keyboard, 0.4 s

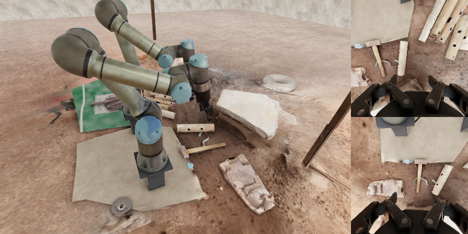R 159 570 764, 21 98 6, -31 1 95, 88. L 120 598 1102, 17 98 5, -12 -2 99, 88. Camera 732, 0 60 80, 100 0 0

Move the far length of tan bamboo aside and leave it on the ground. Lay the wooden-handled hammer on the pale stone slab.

R> a31 f94 w30 k2 e1 j6 L> d19 f98 s31 k1 e4 j6
